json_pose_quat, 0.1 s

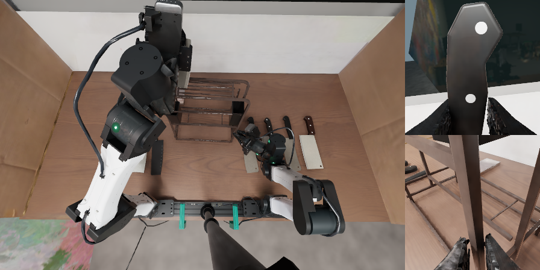R 312 -124 136, 64 72 -26, 74 -67 0, 11. L 354 104 627, 99 -5 11, -4 -99 -12, 29. Camera -8 39 895, 38 -1 -93, 0 -100 1
{"right": {"position": [0.312, -0.124, 0.136], "rotation": [0.249, -0.726, -0.322, -0.554], "gripper": 0.011}, "left": {"position": [0.354, 0.104, 0.627], "rotation": [0.026, -0.665, 0.057, -0.745], "gripper": 0.029}}

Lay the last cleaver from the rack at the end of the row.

{"right": {"gripper": 0.000}, "left": {"position": [0.345, 0.149, 0.635], "rotation": [0.002, -0.670, 0.050, -0.741], "gripper": 0.000}}
